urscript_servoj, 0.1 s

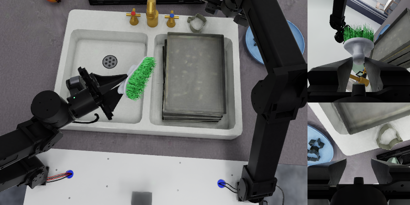R joints 10 125 122 -64 11 30, 506 -220 137, 37 -8 -92, 31 95 4, 55. L joints -38 59 16 47 17 -117, 233 54 216, 56 -83 4, -36 -28 -89, 23. Camera -14 -32 816, 31 2 -95, 7 -100 1
servoj([0.1767, 2.1788, 2.1277, -1.1220, 0.1845, 0.5236]) # right
rq_move(96) # right
servoj([-0.6686, 1.0253, 0.2743, 0.8146, 0.3049, -2.0470]) # left
rq_move(189) # left

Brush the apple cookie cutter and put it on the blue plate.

servoj([0.2472, 2.1687, 2.0781, -1.0126, 0.1446, 0.2906]) # right
rq_move(255) # left
